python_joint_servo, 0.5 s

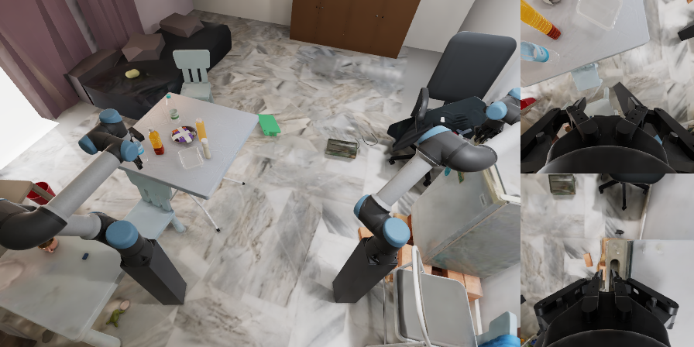R joints -240 -51 48 -87 -90 -44, 504 -1185 1022, 0 0 -100, -26 -97 0, 18. L joints -204 -116 116 -89 -91 18, 328 600 1050, -2 -1 -100, -66 -75 2, 85. Camera -540 0 2066, 62 -1 -79, -1 -100 0
right.servo_j([-4.180, -0.886, 0.834, -1.517, -1.567, -0.772])
right.gripper.move(0.018)
left.servo_j([-3.554, -2.033, 2.031, -1.558, -1.585, 0.308])
left.gripper.move(0.085)

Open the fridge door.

right.servo_j([-4.162, -0.920, 0.889, -1.536, -1.572, -0.800])
